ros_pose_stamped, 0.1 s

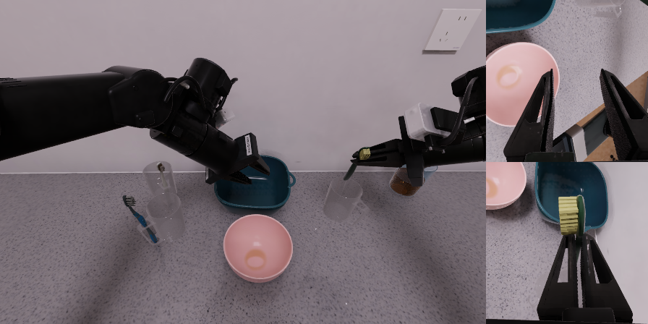R 415 -182 256, 37 78 -50, 87 -11 48, 5. L 411 8 219, 24 -65 -72, -11 -76 64, 41. Camera 114 36 495, 77 -1 -64, -1 -100 0
right_pose: {position: {x: 0.4154, y: -0.1823, z: 0.2557}, orientation: {x: -0.566, y: -0.655, z: -0.483, w: 0.134}}
right_gripper: {position: 0.0046}
left_pose: {position: {x: 0.4108, y: 0.0083, z: 0.2190}, orientation: {x: 0.928, y: -0.009, z: 0.131, w: 0.349}}
left_gripper: {position: 0.0411}

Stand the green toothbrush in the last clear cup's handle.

right_pose: {position: {x: 0.4272, y: -0.2139, z: 0.2551}, orientation: {x: -0.612, y: -0.598, z: -0.485, w: 0.181}}
right_gripper: {position: 0.0000}
left_pose: {position: {x: 0.4106, y: 0.0084, z: 0.2190}, orientation: {x: 0.928, y: -0.008, z: 0.131, w: 0.349}}
left_gripper: {position: 0.0416}
